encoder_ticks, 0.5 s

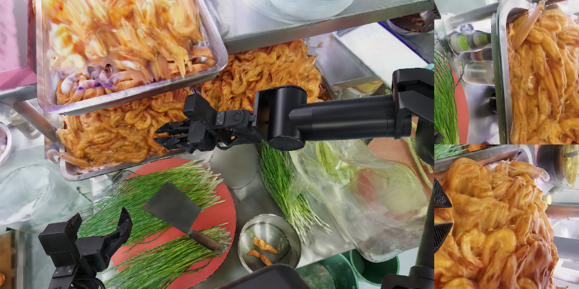R joints 79 -136 -60 -106 -81 2 2, 517 39 376, 40 78 -49, 91 -42 7, 15. L joints 24 21 18 -159 53 71 23, 378 218 338, 81 -15 -57, -17 -99 2, 103. Camera 145 -2 1029, 42 -13 -90, -29 -96 0
2944,499,1369,840,1127,2069,2067,15,2322,2292,2256,234,2649,2856,2309,103

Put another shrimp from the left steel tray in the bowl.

2867,588,1366,744,1108,2123,2082,11,2322,2292,2256,234,2649,2856,2309,103
